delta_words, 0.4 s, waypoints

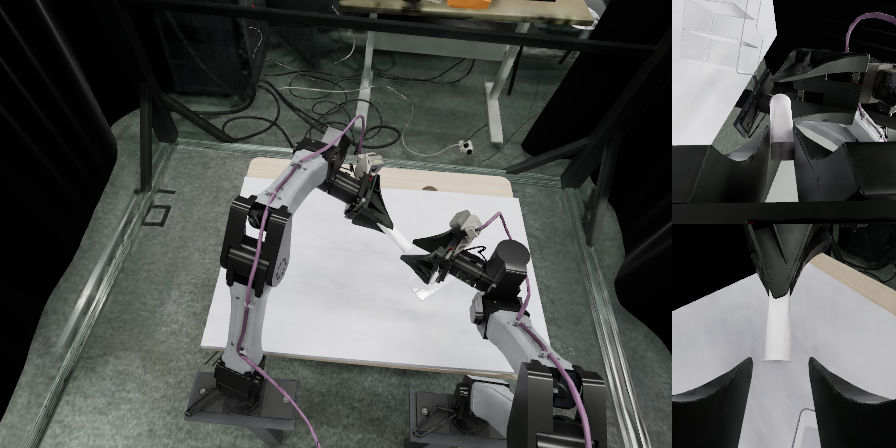R 176 735 430, -80 5 59, 60 13 79, 51. L 121 713 479, 88 39 -27, 37 -92 -11, 19. Camera 911, 2 83 56, 100 -2 0

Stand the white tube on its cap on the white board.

R right 8 down 3 near 7 tipnear 1 open 1 L left 1 down 1 away 1 tipaway 1 tipleft 1 close 16
